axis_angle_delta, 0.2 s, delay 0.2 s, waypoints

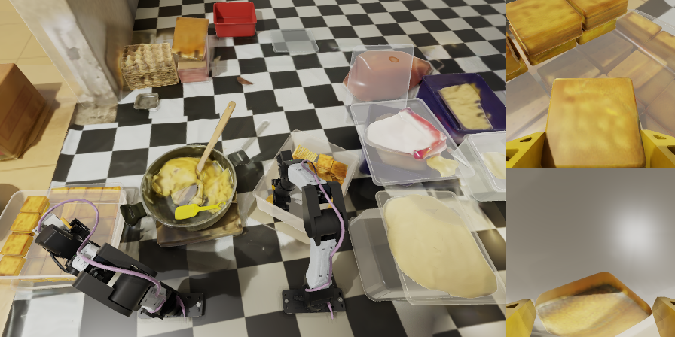R 362 -136 18, 0 23 -97, -100 2 1, 79. L 209 579 125, 52 69 -50, 80 -60 0, 58. Camera -108 -17 967, 55 -3 -83, -3 -100 1

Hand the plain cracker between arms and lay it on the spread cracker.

right position: 0.0 -0.1 0.0; rotation: -0.47 0.50 0.73 0.7; gripper: 7.9
left position: -0.3 -0.6 -1.1; rotation: -0.96 0.27 -0.10 1.3; gripper: 5.6
